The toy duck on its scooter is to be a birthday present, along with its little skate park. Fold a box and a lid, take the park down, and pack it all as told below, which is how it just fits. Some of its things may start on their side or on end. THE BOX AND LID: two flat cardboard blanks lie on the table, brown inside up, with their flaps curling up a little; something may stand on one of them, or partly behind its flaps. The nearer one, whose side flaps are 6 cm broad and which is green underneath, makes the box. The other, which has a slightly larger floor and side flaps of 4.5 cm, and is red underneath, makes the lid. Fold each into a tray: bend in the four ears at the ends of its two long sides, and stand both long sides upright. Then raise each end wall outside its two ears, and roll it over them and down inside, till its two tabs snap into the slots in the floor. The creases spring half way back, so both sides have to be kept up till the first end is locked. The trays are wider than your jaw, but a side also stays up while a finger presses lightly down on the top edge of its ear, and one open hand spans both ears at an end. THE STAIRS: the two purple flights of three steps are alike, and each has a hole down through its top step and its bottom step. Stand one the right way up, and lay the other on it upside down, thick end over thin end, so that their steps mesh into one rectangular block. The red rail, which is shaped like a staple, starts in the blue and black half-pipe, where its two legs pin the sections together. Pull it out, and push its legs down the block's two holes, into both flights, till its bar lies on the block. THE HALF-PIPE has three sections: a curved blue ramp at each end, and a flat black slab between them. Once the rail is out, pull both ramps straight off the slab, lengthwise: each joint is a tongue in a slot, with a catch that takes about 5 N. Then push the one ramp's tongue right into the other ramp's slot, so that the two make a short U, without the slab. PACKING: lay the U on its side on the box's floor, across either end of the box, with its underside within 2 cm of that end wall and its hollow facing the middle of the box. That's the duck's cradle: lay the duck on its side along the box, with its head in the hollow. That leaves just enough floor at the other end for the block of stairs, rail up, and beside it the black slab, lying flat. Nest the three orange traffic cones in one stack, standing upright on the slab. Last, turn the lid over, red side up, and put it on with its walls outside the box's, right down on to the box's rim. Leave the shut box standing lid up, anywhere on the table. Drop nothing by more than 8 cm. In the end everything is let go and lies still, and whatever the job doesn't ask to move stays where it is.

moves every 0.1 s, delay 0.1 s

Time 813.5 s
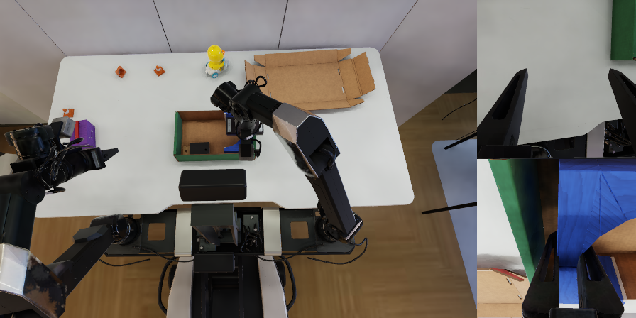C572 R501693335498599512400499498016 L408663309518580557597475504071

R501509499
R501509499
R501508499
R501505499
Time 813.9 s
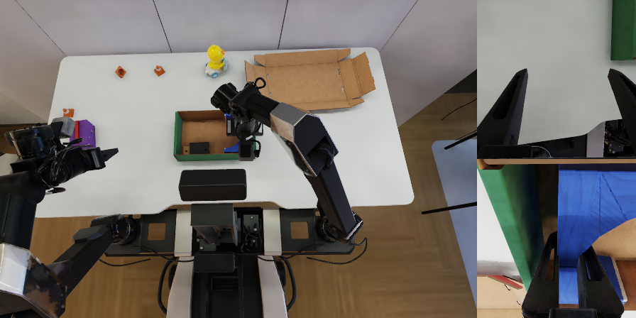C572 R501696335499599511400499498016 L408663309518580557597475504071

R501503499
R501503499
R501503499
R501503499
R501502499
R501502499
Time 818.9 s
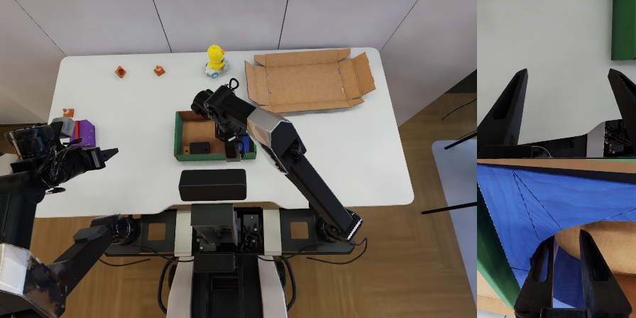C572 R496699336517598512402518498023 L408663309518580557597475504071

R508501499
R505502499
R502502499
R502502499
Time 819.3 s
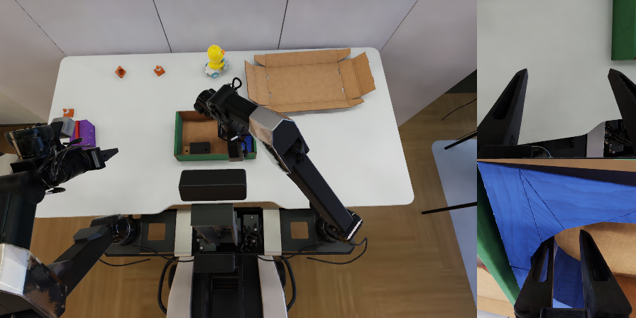C572 R498699336518598511402518498023 L408663309518580557597475504071

R502502499
R502502499
R501502499
hold
hold
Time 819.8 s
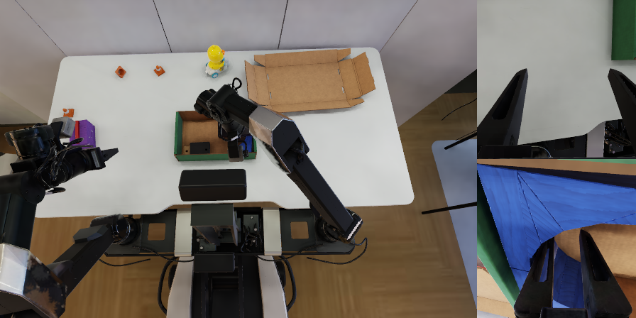C572 R499699336518598511402519498023 L408663309518580557597475504071

hold
R493500494
R487500489
R483501488
R486500492
R493501492
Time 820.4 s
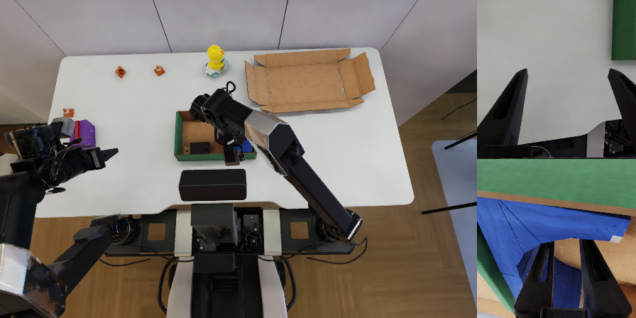C572 R496699332520597510402520498023 L408663309518580557597475504071

R496501491
R497501491
R500499495
R503500498
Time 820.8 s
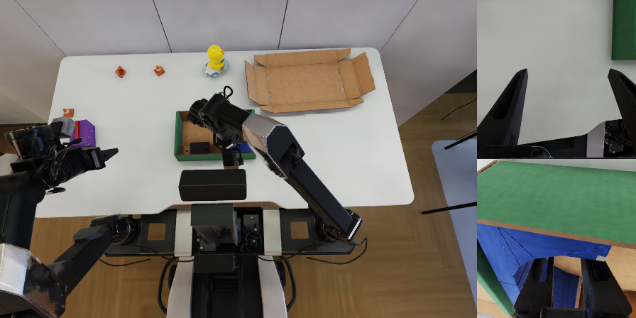C572 R496700329520597510402521498023 L408663309518580557597475504071

R502499499
R504499499
R506500500
R505500500
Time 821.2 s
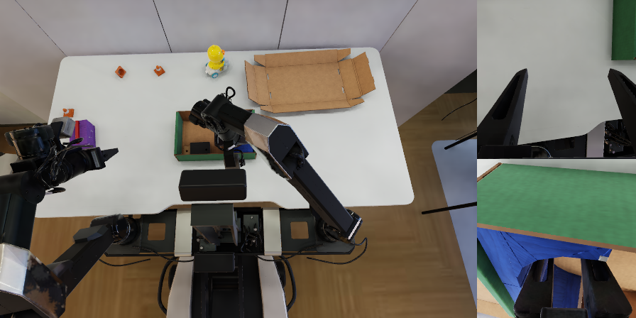C572 R497699329519598511402520498023 L408663309518580557597475504071

R502500500
hold
hold
hold
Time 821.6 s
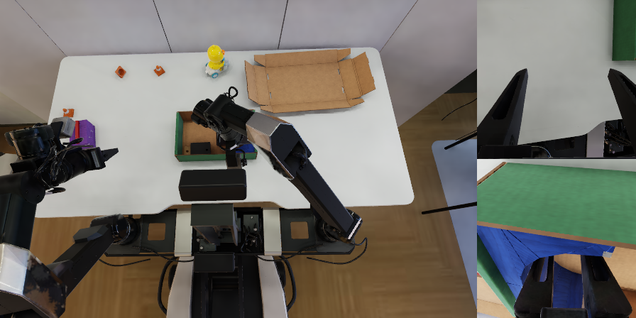C572 R498699329519598511402519498023 L408663309518580557597475504071

R488500498500500507500
R476499497500500514500
R470499496500500517500
R471500495501499517500
R482501495501499510500
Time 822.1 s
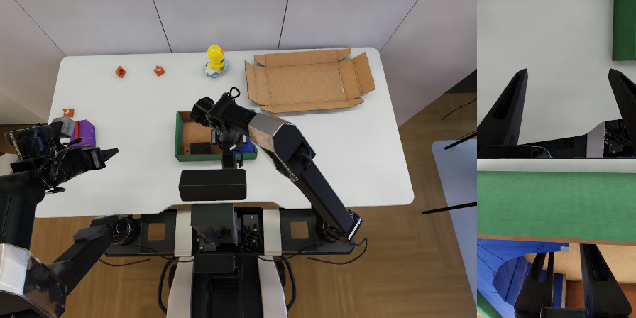C572 R489700328502600509400502498023 L408663309518580557597475504071

R486501494500500508500
R484501495500500509500
R484501495501500509500
R486500496500500508500
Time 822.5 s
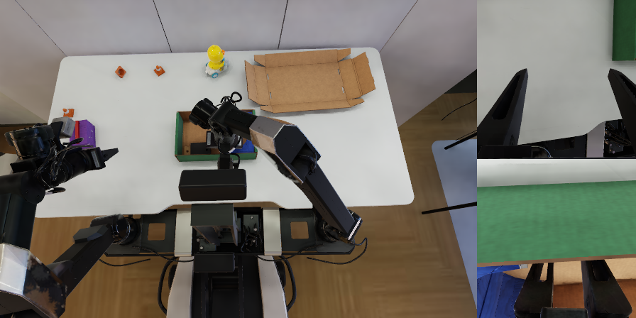C572 R484700326489599509401489498023 L408663309518580557597475504071

R491500497500499505500
R492499499
R491499499
R491498499
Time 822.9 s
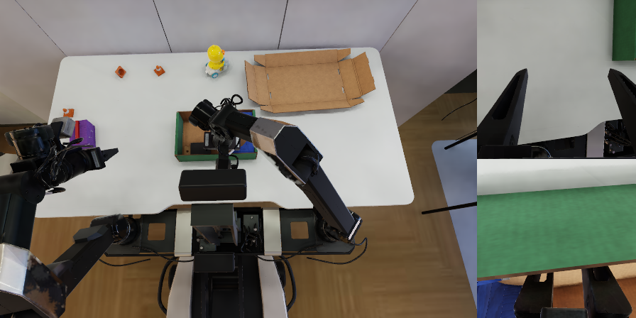C572 R481700326484598509401484498023 L408663309518580557597475504071

R491500499
R490500500
R490499500
R493499500
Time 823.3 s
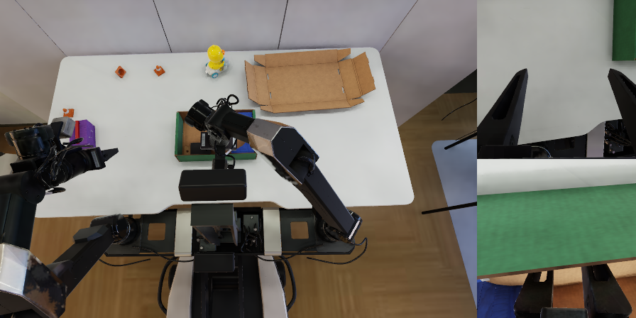C572 R478700325483598509401484497023 L408663309518580557597475504071

R496499500
R496499500
R497499500
R497499500
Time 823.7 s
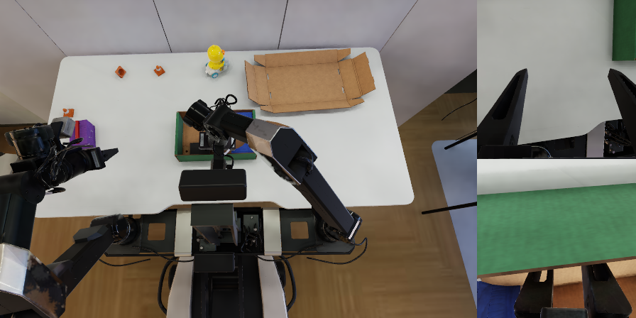C572 R477700325483598509401483497023 L408663309518580557597475504071

hold
hold
hold
hold
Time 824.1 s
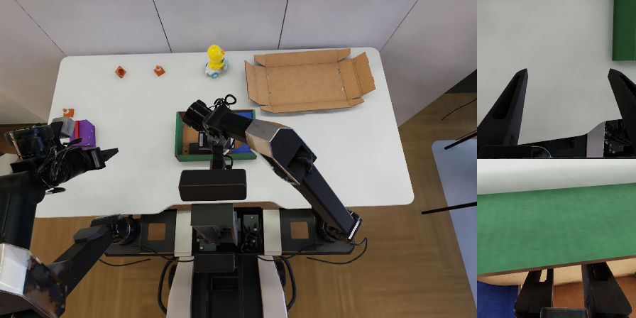C572 R477700325483598509402483497023 L408663309518580557597475504071

R502478501
R504456502
R502447513506502503540
R501450524512503504540
R503458531515505504540
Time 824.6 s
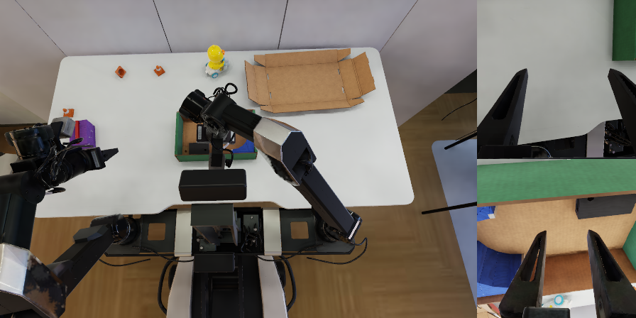C572 R478685327483598513402483498046 L408663309518580557597475504071

R502464534517505505529
R502470535517505505517
R501472534518505506506
R502475535517505505500
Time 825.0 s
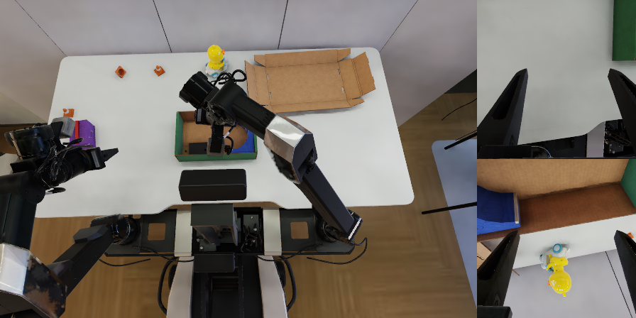C572 R477673340478591536403477500084 L408663309518580557597475504071

R504481535514504502500
R504489529510504501500
R502495531511504502500
R502496536513504503500
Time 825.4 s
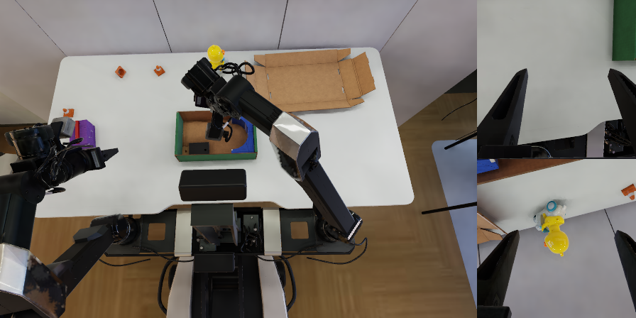C572 R477665353476581553404472500085 L408663309518580557597475504071

R505499529510504502500
R506500530511504502500
R504499534513504502500
R505502529510504501500
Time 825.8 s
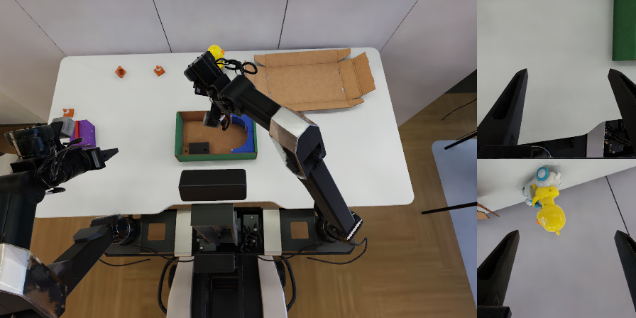C572 R476664365475569568406467499085 L408663309518580557597475504071

R506504530510504502500
R505507534512504502500
R506509529510504501500
R506512529510504501500
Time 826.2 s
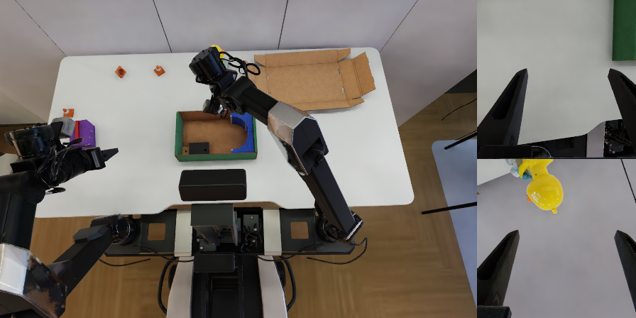C572 R477663377475556579407462498085 L408663309518580557597475504071

R504510529511504501500
R505511528510504501500
R505510517505503500500
R505508513504502500500
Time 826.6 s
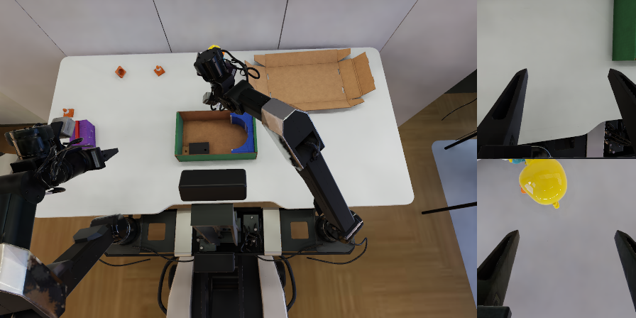C572 R477666387478543587408460496085 L408663309518580557597475504071

R504506514505502501500
R504505515505502501500
R505508513503502499500
R504507510503502499500
